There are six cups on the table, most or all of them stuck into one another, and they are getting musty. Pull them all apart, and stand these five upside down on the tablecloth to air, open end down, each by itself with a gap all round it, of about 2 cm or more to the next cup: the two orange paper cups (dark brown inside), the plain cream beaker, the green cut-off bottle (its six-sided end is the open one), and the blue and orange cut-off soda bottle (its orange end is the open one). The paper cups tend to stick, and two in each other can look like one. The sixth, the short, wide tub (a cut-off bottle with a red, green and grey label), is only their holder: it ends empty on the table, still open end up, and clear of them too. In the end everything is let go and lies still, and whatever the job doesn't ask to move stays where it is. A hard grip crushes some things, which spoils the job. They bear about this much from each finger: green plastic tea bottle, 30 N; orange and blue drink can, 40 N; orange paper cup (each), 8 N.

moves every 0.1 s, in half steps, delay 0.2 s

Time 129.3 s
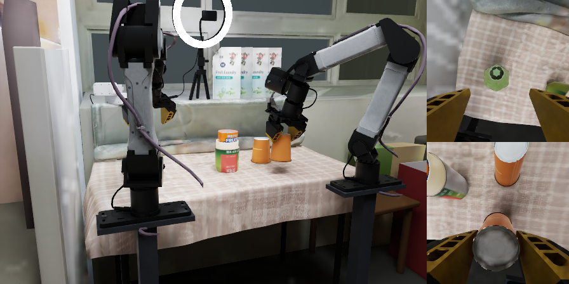C513 R552566527481593532590504543057 L447551513481593533583498556092

R507528505499508494500 L484522504499496506500
R510534501497508492500 L486530497494496505500
R514540499497508490500 L485536495494496505500
R516542496497508490500 L487536495494496505500
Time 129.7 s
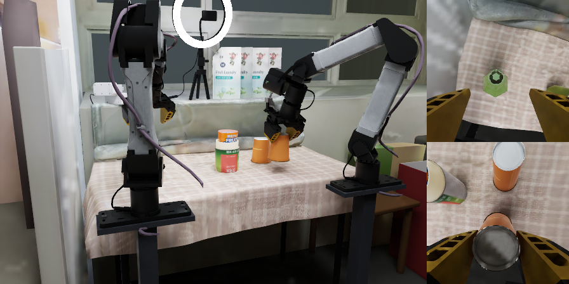C513 R550566529480592535590503543057 L446551516479591536583497555092

R517538494495506490500 L487530491494494505500
R517532494495506492500 L487524489494494503500
R517528494495506492500 L487520489494494503500
R517526494495506492500 L489518491496496502500
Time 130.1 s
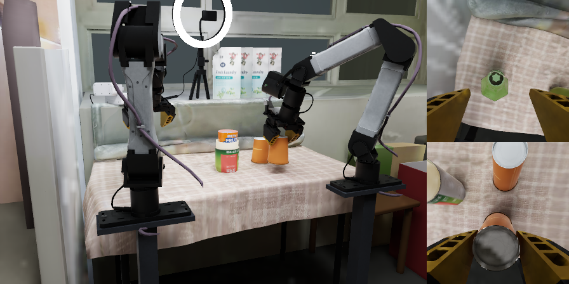C513 R550569529481592535590502543057 L446554517479591535583498555093

R515524494495506492500 L487518491496496502500
R515524494495506492500 L487518489496496502500
R516524496495506492500 L489518489496496502500
R515524494495506492500 L491516489496496502500
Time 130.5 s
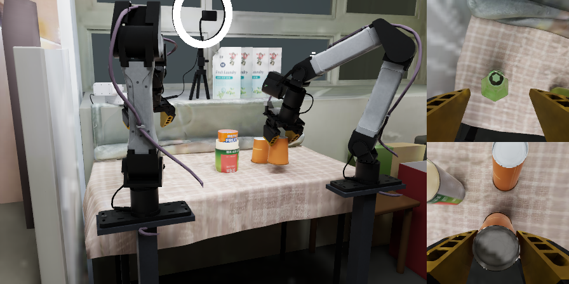C513 R550569529481592535590502543057 L446554517479591535583498555093

R515524494495506492500 L489516491496496502500
R516524496495506492500 L489516491496496502500
R515524494495506492500 L491516491496496502500
R515524494495506492500 L491516491496496502500
R516524496495506492500 L489516491496496502500
R516524496495506492500 L489514491496496502500
R515524494495506492500 L491516491496496502500
R515524494495506492500 L491516491496496502500
R516524496495506492500 L489516491496496502500
R516524496495506492500 L489516491496496502500
R516524496495506492500 L491516491496496502500
R515524494495506492500 L491516491496494502500
R515524494495506492500 L489516491496494502500
R516520496497506494500 L489516491496494502500
R514516497497506494500 L491516491496496502500
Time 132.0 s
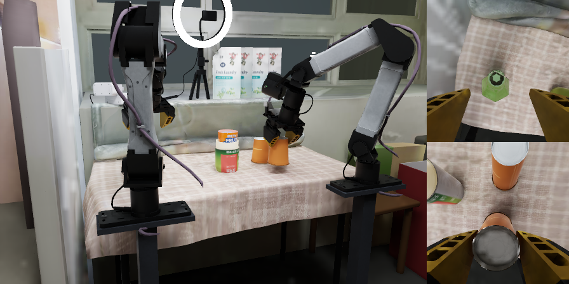C513 R550570529482592535591502542057 L445554517479591535583498555093

R512516497497506494500 L489516491496496502500
R512514497498506496500 L489516491496494502500
R512514497498504496500 L491516491496496502500
R512524497498504496500 L489528491
